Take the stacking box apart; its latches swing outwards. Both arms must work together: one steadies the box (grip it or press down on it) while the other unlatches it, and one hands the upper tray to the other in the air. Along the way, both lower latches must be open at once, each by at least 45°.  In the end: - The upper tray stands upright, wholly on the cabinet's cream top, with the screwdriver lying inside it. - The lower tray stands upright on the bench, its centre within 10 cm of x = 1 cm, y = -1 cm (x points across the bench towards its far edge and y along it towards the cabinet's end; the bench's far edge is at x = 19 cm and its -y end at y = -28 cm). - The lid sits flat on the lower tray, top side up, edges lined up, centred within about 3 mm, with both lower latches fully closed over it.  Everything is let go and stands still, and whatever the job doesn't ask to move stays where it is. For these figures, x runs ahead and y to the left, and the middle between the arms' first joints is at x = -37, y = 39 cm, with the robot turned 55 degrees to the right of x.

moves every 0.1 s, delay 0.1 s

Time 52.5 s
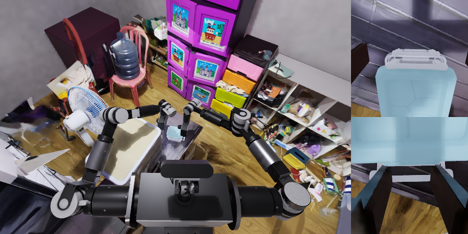C556 R523814418500600500523500597029e592719375 L484806427500600500521500598074e436690374

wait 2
L502520499499499501500e512514498
L509555498e532540494
L513560497500500500500e534544491
L508530497e517522495
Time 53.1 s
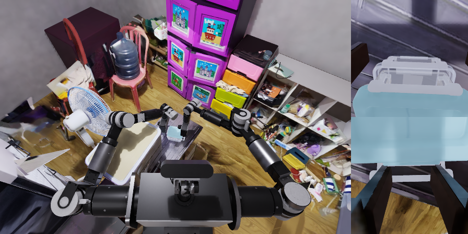C556 R523814418500600500523500597029e592719375 L487822427500600500520500598074e442698373

L502507499
hold
hold
hold
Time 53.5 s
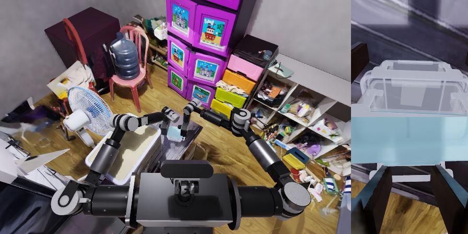C556 R523814418500600500523500597029e592719375 L488824426500600500520500598074e445702372

L500500500500500500493
L500500500500500500493
L500500500500500500486
L500500500500500500486e493500503
L500500500500500500486e493500503
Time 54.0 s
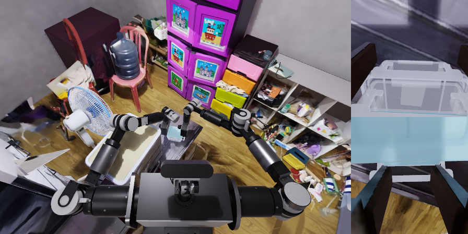C556 R523814418500600500523500597029e592719375 L488824426500600500520500598060e445702372

L500500499500500500486
L500499500500500500493
L500499500500500500493
L500500500500500500493
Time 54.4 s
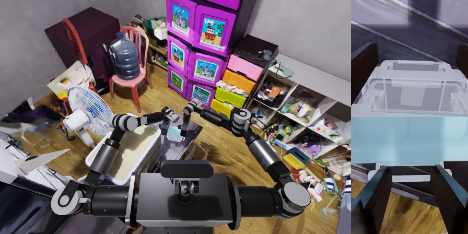C556 R523814418500600500523500597029e592719375 L488824426500600500520500598059e444702372

L497502500e502497499
L491504501e508494497
L489503503e509493496
L494501502e504496498
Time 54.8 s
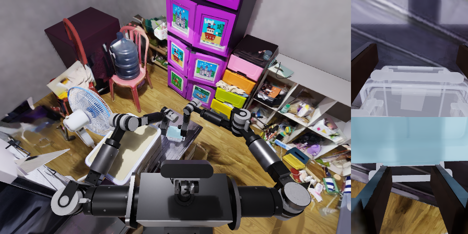C556 R523814418500600500523500597029e592719375 L485825427500600499520501598059e445701371

hold
hold
hold
hold
L498505500e501502500
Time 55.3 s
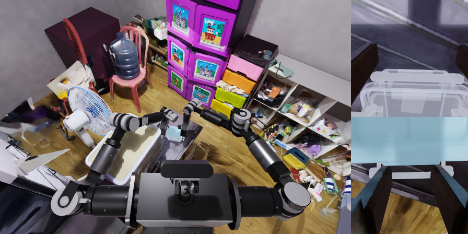C556 R523814418500600500523500597029e592719375 L485825427500600500521500598059e447702371

L495515501e503510499
L495518501e503512499
L498510499e502506499
L500503499
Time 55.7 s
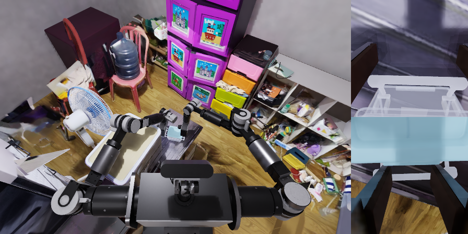C556 R523814418500600500523500597029e592719375 L483830427500600500520500598060e447705371

hold
hold
hold
L500500499500500500515
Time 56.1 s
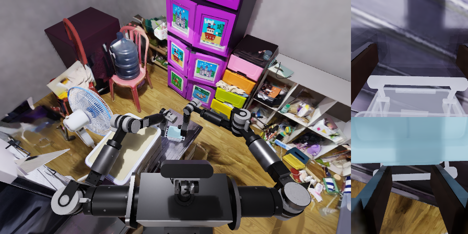C556 R523814418500600500523500597029e592719375 L483830427500600500520500598059e448705371

L500500499500500500515
L500499500500500500507
Le493500503
Le493500503
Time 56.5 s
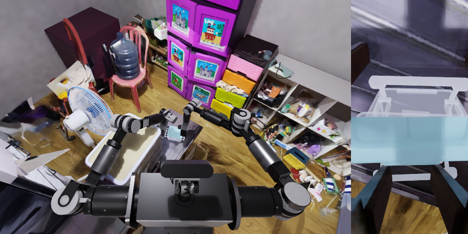C556 R523814418500600500523500597029e592719375 L483830427500600500520500598073e447705371

hold
hold
hold
R500497500e502498501
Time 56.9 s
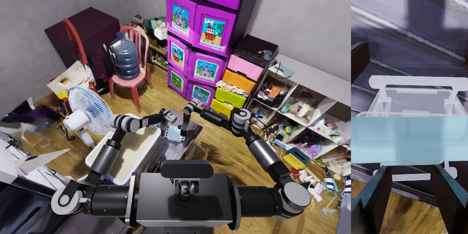C556 R523814418500600500523500597029e592718375 L483830427500600500520500598073e446705371

R500491500e503494502
R500490500e503494502
R500495500e502497501
hold
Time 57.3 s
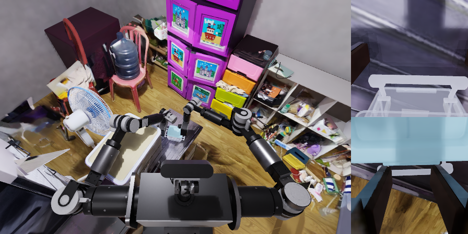C556 R523811418500600500523500597029e593717375 L483830427500600500520500598073e446703371

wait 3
L504478502e500482499
L513428503e499446495
L518392499e499420488
L514410496e499433485
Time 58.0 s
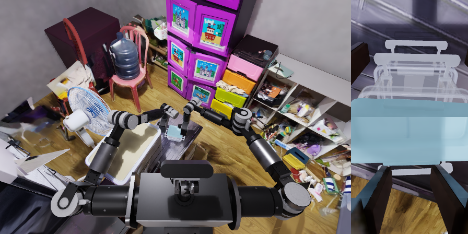C556 R523811418500600500523500597029e593717375 L487805426500600499520501598073e446691370

L506459499e499469492
L502491501
hold
hold
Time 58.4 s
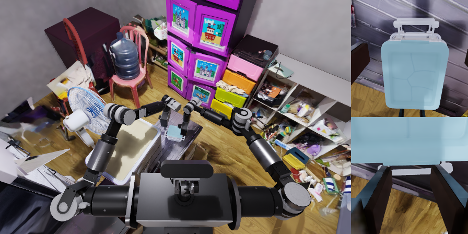C556 R523811418500600500523500597029e595716376 L489794426500600500520500598073e446679367

hold
R504496500e507497502
R515486500e522490507
R528475499e539482511
R538468496e550476511
R541466493e552474508
